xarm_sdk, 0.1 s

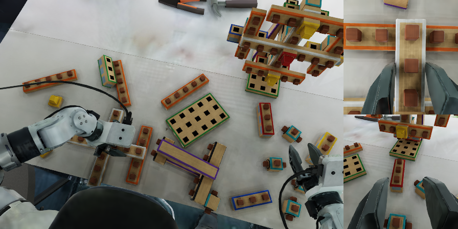R 296 -278 142, 90 29 -32, 30 -95 -1, 39. L 226 127 36, -2 -51 -86, -100 -2 3, 31. Camera 90 -33 687, 37 9 -92, 24 -97 0
right.set_servo_cartesian([295.7, -278.2, 142.1, -178.5, -71.5, 16.2])
right.set_gripper_position(404)
left.set_servo_cartesian([226.1, 127.5, 36.0, 178.2, -30.7, -88.2])
left.set_gripper_position(322)

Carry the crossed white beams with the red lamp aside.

right.set_servo_cartesian([295.7, -278.3, 142.1, -178.6, -71.5, 16.3])
right.set_gripper_position(403)
left.set_servo_cartesian([225.3, 126.9, 35.0, 178.2, -31.2, -88.7])
left.set_gripper_position(0)
